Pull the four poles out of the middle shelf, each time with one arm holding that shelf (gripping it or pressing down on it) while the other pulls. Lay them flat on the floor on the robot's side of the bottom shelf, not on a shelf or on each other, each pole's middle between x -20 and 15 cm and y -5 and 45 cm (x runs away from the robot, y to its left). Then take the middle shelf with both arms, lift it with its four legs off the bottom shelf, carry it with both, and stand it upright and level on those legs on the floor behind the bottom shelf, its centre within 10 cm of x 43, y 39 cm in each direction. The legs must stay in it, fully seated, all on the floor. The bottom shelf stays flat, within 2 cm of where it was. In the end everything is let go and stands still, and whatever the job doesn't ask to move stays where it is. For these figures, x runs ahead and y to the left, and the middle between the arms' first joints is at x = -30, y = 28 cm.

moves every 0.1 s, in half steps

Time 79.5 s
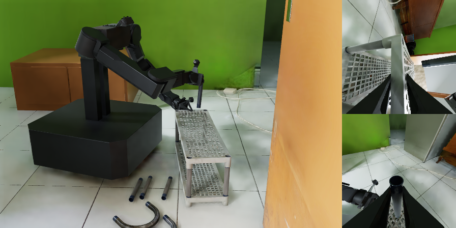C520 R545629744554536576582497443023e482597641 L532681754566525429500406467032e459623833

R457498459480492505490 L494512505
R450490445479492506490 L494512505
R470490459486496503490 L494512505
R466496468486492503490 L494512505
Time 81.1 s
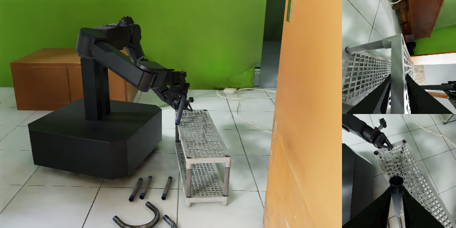C520 R517646706528583549592493460023e472581616 L532681754566525429500406467032e459623833

R485536456482496504490 L494512505
R486532462481494503490 L494512505
R484540454478494504490 L494512505
R476550443477494507490 L494512505
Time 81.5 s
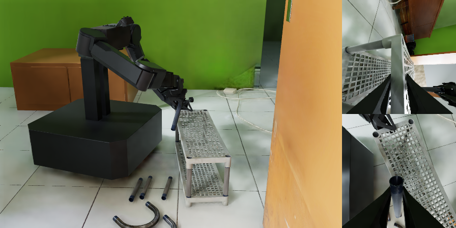C520 R512653698521589539594493465023e471580614 L532681754566525429500406467032e459623833

R488536454482498504490 L495512507
R488536454481498503490 L494512505
R485544452479494504490 L494512505
R479556439477494507490 L494512505
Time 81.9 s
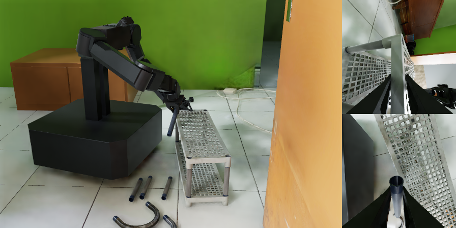C520 R507659692516594531595494469023e471579613 L532681754566525429500406467032e459623833

R494540452482500504490 L494512505
R496544455484500504490 L494512505
R486556453482496504490 L495512507
R479568445477496507490 L494512505
